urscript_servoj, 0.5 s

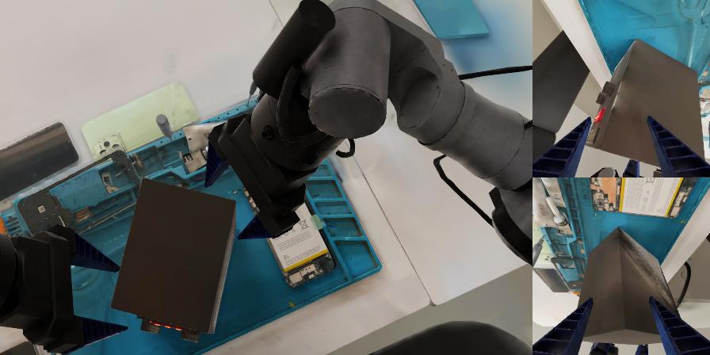R joints -47 -30 24 -102 -70 96 45, 343 -13 167, -7 45 -89, -99 -15 0, 73. L joints -40 52 -23 -93 98 99 -30, 298 149 164, -32 -49 -81, 95 -20 -26, 72. Camera 170 14 993, 22 -10 -97, -40 -91 0
servoj([-0.8244, -0.5226, 0.4237, -1.7745, -1.2265, 1.6711, 0.7830]) # right
rq_move(76) # right
servoj([-0.6976, 0.9136, -0.3977, -1.6214, 1.7088, 1.7248, -0.5209]) # left
rq_move(77) # left

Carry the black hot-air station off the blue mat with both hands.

servoj([-0.8318, -0.5500, 0.5127, -1.7682, -1.2347, 1.5806, 0.8082]) # right
rq_move(153) # right
servoj([-0.7461, 0.9362, -0.5202, -1.5824, 1.7418, 1.6320, -0.4972]) # left
rq_move(156) # left
